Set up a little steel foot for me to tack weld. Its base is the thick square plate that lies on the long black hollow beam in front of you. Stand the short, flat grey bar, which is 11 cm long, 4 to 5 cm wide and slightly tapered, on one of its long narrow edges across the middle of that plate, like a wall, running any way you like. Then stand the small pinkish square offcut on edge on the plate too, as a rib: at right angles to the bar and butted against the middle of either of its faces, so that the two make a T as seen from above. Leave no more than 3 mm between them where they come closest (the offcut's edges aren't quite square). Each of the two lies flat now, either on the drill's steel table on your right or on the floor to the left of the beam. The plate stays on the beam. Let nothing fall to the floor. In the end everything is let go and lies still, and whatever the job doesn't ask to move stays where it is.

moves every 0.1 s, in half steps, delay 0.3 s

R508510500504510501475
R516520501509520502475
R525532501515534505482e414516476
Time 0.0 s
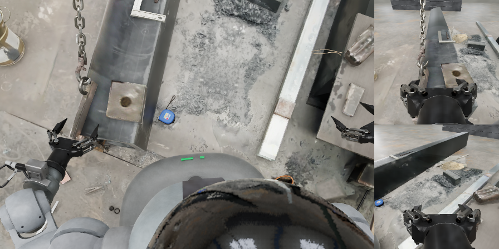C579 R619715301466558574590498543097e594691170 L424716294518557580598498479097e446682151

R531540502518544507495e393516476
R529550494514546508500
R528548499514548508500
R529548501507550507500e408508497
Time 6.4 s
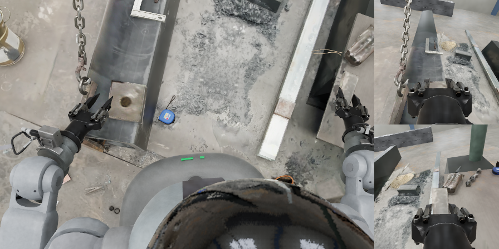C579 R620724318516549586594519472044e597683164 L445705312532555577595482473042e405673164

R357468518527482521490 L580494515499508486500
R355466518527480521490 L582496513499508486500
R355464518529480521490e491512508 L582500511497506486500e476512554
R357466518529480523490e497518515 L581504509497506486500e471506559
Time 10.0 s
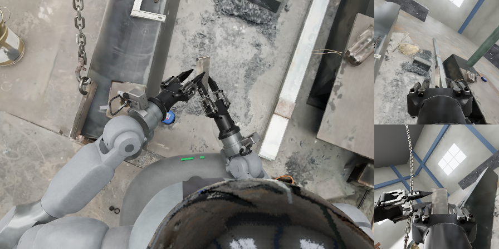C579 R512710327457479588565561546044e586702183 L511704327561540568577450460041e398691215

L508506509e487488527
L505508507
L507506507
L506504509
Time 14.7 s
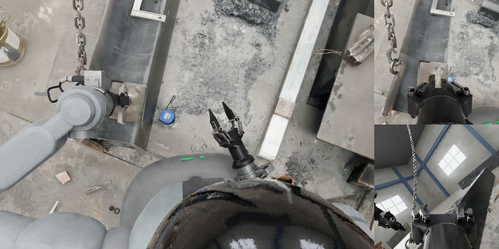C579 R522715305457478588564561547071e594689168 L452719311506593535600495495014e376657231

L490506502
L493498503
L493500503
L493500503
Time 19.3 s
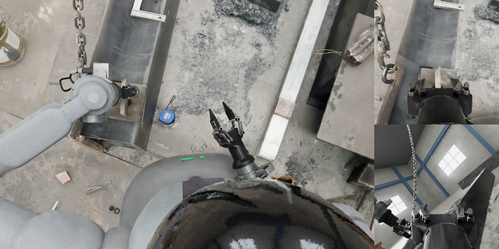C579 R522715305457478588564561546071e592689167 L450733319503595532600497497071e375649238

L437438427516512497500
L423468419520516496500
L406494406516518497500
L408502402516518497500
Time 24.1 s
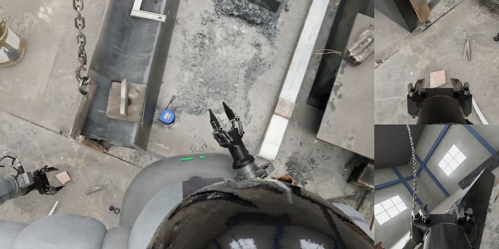C579 R522715305457478588564561546071e592689167 L372807252531594515543500410071e372650225

L504512499
L504512501
L502506500
Le500504490
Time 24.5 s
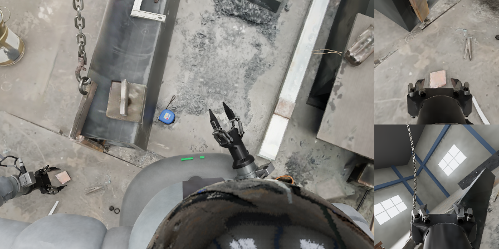C579 R522715305457478588564561546071e592689167 L373810252531594515542500409071e373652226

Le500502490
hold
hold
hold
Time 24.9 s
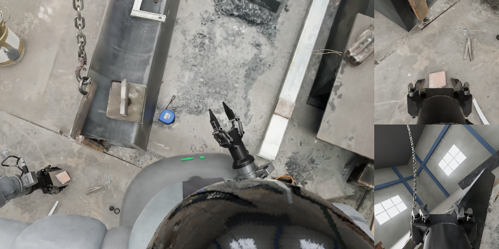C579 R522715305457478588564561546071e592689167 L374811252531594514542500409071e374653225

hold
hold
hold
R500500500500500500469 L500500502500500500460
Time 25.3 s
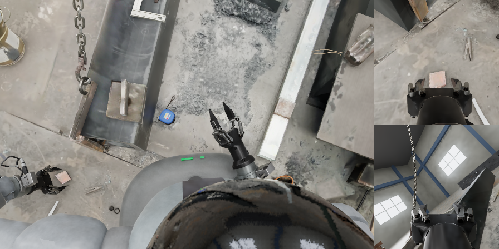C579 R522715305457478588564561546071e592689167 L374811252531594514542500409071e374653225

R500500500500500500469 L500500500500500500460
R500500500500500500477 L500500500500500500460
R500500500500500500493 L500500500500500500460
L500500500500500500460
L500500500500500500460
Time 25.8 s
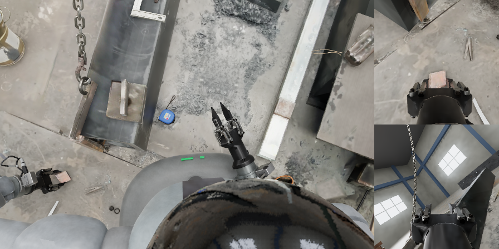C579 R522715305457478588564561546041e592689167 L373811252531594514542500409044e374653225

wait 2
R498498502501496494500 L500470500
R495496507502492489500 L500440500
R496490513505486483500 L503400504
R493488516506484478500 L513376506
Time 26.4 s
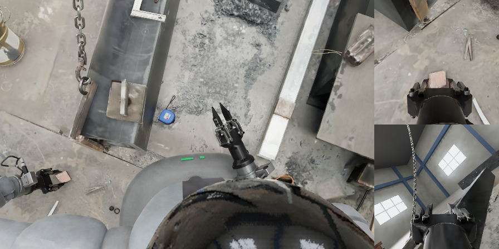C579 R522716305456479587565560547040e593689167 L373809252531594514542500409045e372649223

R495486517508484476500 L515364505
R493486516506482476500 L520364506
R493488516506482476500 L522366506
R493486516508482476500e534500530 L518366509
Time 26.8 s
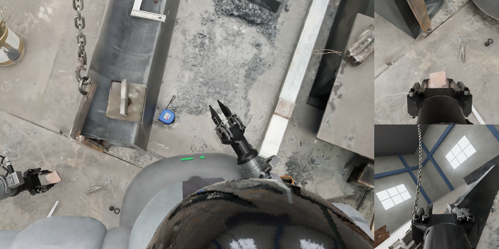C579 R520715307446483582566551555040e599689171 L371789251530595514543500410045e369633217

R493486516508482476500e532500530 L524366510502508498490e524390465
R493484518508484476500 L531366512502512498490e529392472
R493484516508482476500 L543370514502518498490
R493486516508482476500 L547372513502520498490
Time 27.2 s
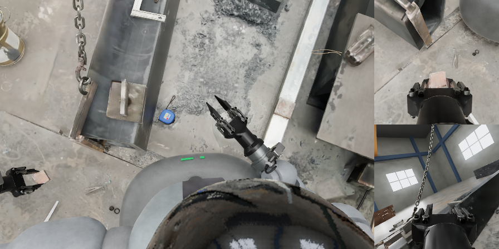C579 R518713310432491573566536566040e607688178 L373758252530594514541500409045e372607205

R491486514508482476500 L554374518504522497490
R491486514508482476500 L558376523506522499490
R491486514508482476500 L583400539516524499490e546432473
R491486514508482476500 L602424554528524497490e540448474
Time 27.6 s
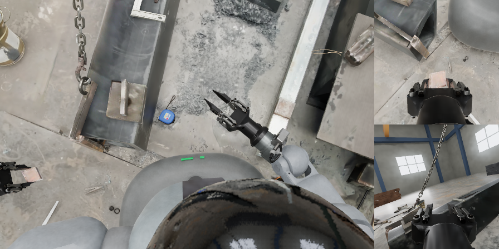C579 R516712312424500565563524574040e614688185 L379735254532594510531500405045e378591199

R490486512506480476500 L623458556535522493490
R490488512506480476500 L626480563541518492490
R492490510506484480500e519498547 L634492562543516490490
R491492508505486483500e514500538 L633492564545516489490
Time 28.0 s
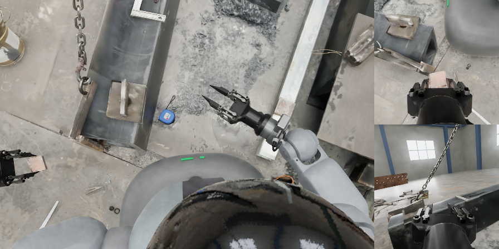C579 R514710315416512553555510583040e621687196 L396716265535591522514518403045e386580192

R493492505504492489500 L633492564545516489490
R495492505505494493500 L631492564543516490490e467546519
L631492564543516490490e458556537
L630494560543516490490
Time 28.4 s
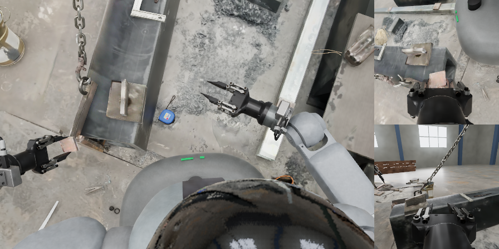C579 R513709317414520547548502588040e624687203 L418715277541581542506544410045e385584188

L629494558543516490490
L628490563543516490490
L626490563543516490490
L622490564543516490490
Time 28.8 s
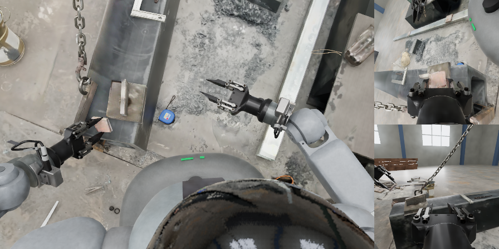C579 R513708317413521545546499589040e625686205 L442714291551562560499570429045e377597195

L618494565543516492490
L617494565545514491490
L617494565543514492490
L616498563544516494490
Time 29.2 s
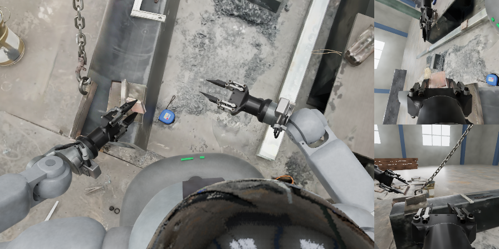C579 R513708317413522545546499589040e625686205 L470711307563534570496591459045e370624213

L597496559538512495490e537628556
L580496554531510494490e540608537
L550500537522506496490
L534500526514504497490
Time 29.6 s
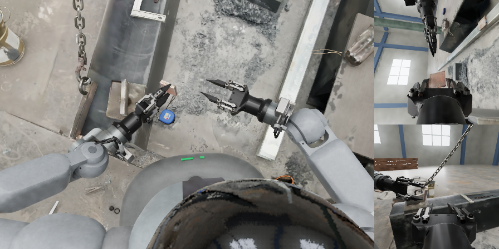C579 R513708317413522545546499589040e625686205 L494709319572509569498599489044e373649229

L514500511506500499490
L505494507
L502494502
L502496500
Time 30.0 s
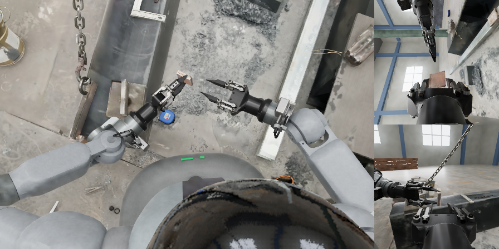C579 R513708317413522545546499589040e625686205 L502710324574501568500600499044e378661233

L502496500
L502496500
L502496500
hold
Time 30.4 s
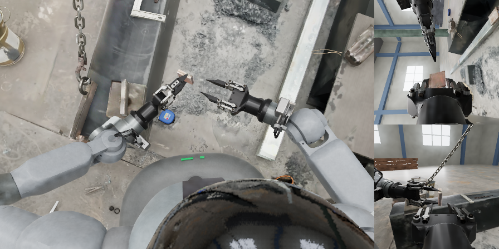C579 R513708317413522545546499589040e625687206 L501709325573501568500600499044e378662234

hold
R484504511
R471508520
R467506521
R480504512
R483504509
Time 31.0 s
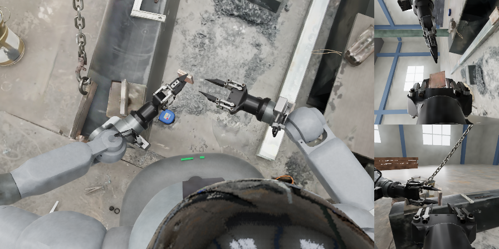C579 R510709319413522545546499589040e624688207 L502709325573500568500600499044e378662234

R482504510
R482502510
R485502509
R489502508
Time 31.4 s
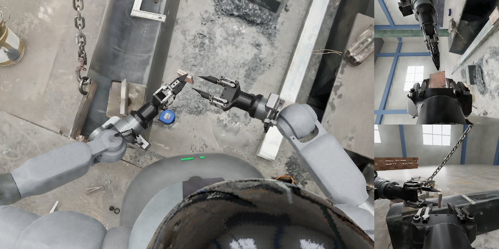C579 R506710321413522545546499589040e621692211 L502709325573500568500600499044e378662234

R489502506
R491502506
R491502506
R491502508
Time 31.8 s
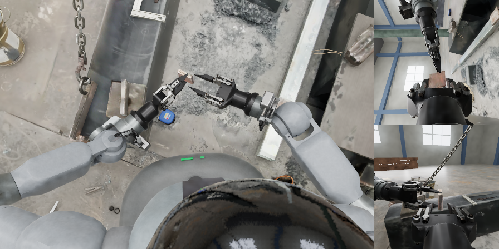C579 R504711322413522545546499589040e619693212 L502709325573500568500600499044e378662234

R493500505
R496498503
R500498502
hold
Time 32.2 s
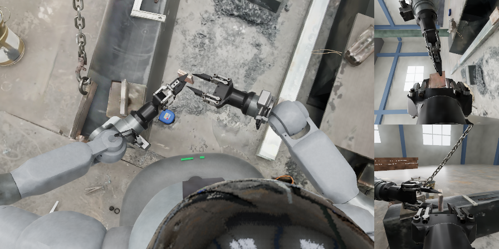C579 R502711323413522545546499589040e618695213 L502709325573500568500600499044e378662234

hold
R500498502500500500460
R500498502500500500460
R500498500500500500471
R500500500500500500489
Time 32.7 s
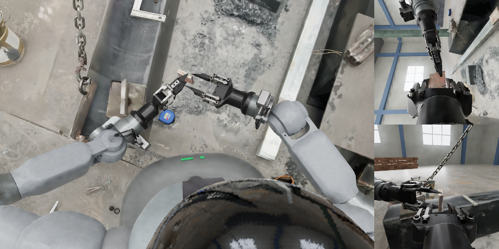C579 R502711323413522545546499589029e618695214 L502709324573500568500600499044e378662234

R500500500500500500488
R500500500500500500488
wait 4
L500500500500500500522
L500500500500500500522
L500500500500500500520
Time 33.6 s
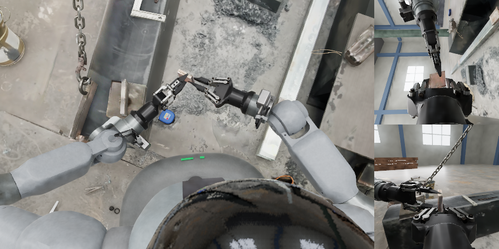C579 R502711324413522545546499589012e618695214 L502709324573500568500600499044e378662234

L500504500500500502507
hold
hold
hold
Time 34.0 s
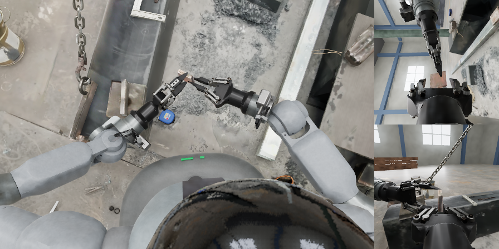C579 R502711324413522545546499589012e618695214 L502708325573500568500600500065e378662234

L478502480
L456502460498500500500
L452498462476502511500
L463488477457502521500
L481460496457502521500
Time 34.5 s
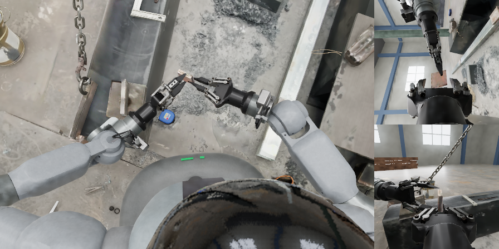C579 R502711324413522545546499589012e618695214 L499708323573500568500600500065e377659232

L494460503457504521500
L498462509455504521500
L496462513456502523500
L501466514458502522500
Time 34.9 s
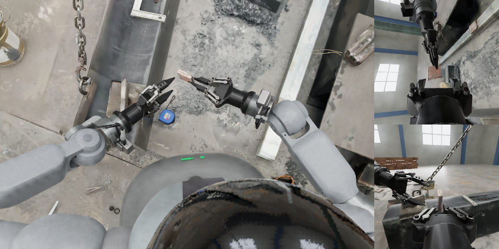C579 R502711324413522545546499589012e618695214 L491709319571531563486594470065e371644226

L501468518459502522500
L502476522458502522500
L501478528456500523500e542548610
L506482531456500523500e557544625
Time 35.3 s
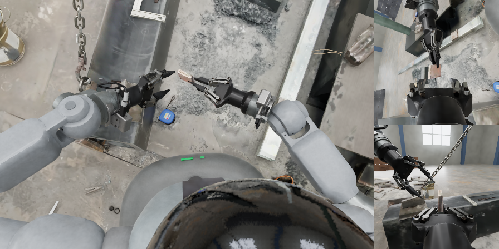C579 R502711324413522545546499589012e618695214 L490705320564562545471574440065e372641232

L510484533455500521500
L508488533456500523500
L508492531454498523500
L507494527459498520500
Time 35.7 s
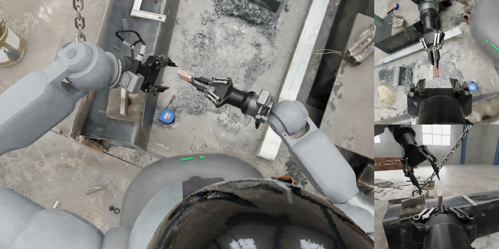C579 R502711324413522545546499589012e618695214 L492701322551585515458540419065e383648257

L503496526467498517500e558442580
L499500518476496513500e535432552
L493502518486496511500
L494504509493498505500
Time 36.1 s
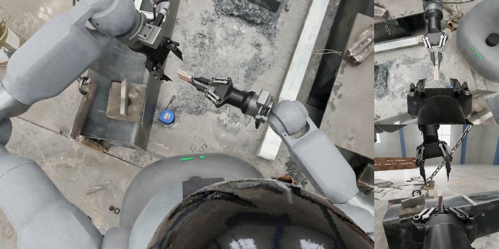C579 R502711324413522545546499589012e618695214 L495700325538592488453508412065e396645277

L497502505e503484506
Le498488502
L496502503
hold
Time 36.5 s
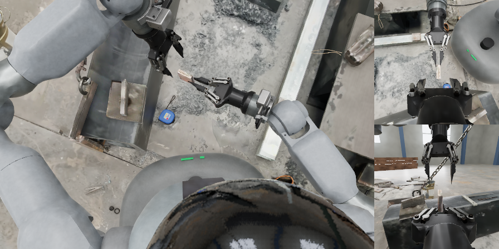C579 R502711324413522545546499589012e618695214 L494700327535592483454501411065e400637283

hold
hold
hold
hold
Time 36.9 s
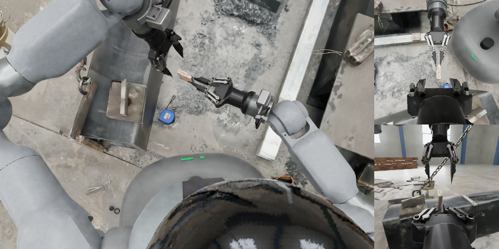C579 R502711324413522545546499589012e618695214 L494700327534592483454501411065e400636283

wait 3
L513510491
L522520486
L524526477502502500500
L515518485e496472501
L510516488e496462503
L502516498
L505518493
